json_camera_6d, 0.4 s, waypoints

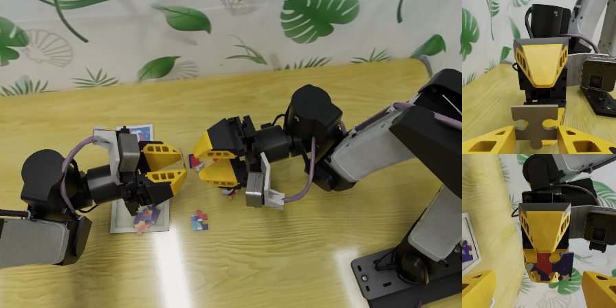R -42 16 638, -96 28 -9, -8 -56 -82, 62. L -84 18 633, 96 -25 11, 27 79 -55, 29. Camera 753, 0 -40 -92
{"right": {"position": [-0.042, 0.016, 0.638], "rotation": [0.280, 0.779, -0.561, -0.081, -0.563, -0.823], "gripper": 0.062}, "left": {"position": [-0.084, 0.018, 0.633], "rotation": [-0.048, -0.561, -0.826, 0.269, 0.789, -0.552], "gripper": 0.029}}

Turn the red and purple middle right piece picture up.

{"right": {"position": [-0.060, 0.012, 0.633], "rotation": [0.277, 0.790, -0.547, -0.067, -0.552, -0.831], "gripper": 0.062}, "left": {"position": [-0.085, 0.019, 0.634], "rotation": [-0.047, -0.562, -0.825, 0.273, 0.788, -0.552], "gripper": 0.026}}
